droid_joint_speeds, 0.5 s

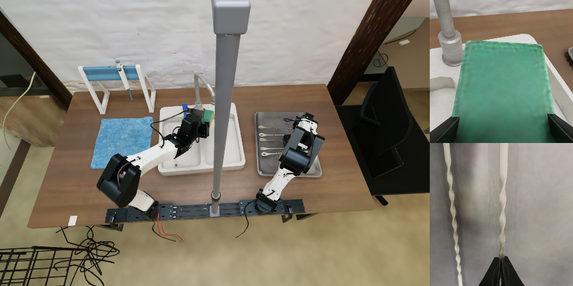R joints -33 106 67 -53 0 55, 263 -420 49, -2 1 -100, -100 -2 2, 4. L joints -38 85 51 4 -11 -18, 365 1 193, 78 -37 -50, -34 -93 17, 57. Camera -183 -19 999, 48 -3 -88, -5 -100 1

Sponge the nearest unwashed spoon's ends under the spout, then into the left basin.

[0.58, -0.02, 0.40, -0.41, 0.00, -1.27, 1.00, 0.00, 0.00, 0.00, 0.00, 0.00, 0.00, 0.83]
